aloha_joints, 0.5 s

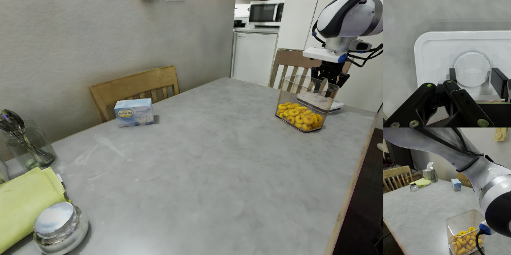R joints -31 43 -15 -92 14 134 61, 502 -473 61, 0 0 -100, 91 -42 0, 49. Camera 371 419 365, 60 -59 -53, -71 -70 -3
[-0.535, 0.759, -0.258, -1.612, 0.247, 2.338, 1.067, 0.55]

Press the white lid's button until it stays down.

[-0.538, 0.776, -0.254, -1.602, 0.250, 2.345, 1.068, 0.00]
